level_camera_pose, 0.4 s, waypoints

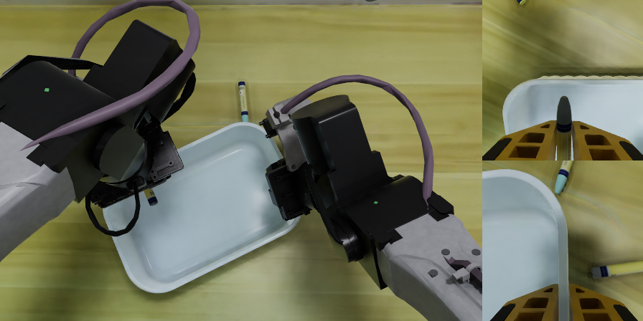R 45 594 147, -32 86 39, 89 14 43, 5. L -134 525 133, -9 99 14, 90 2 43, 9. Camera 647, -2 96 26, 100 2 0
R511649287468586539589514543005 L466631283491599514590502543009

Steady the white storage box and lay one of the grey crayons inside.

R511649287468586539589514543000 L470643273492599514589501545000
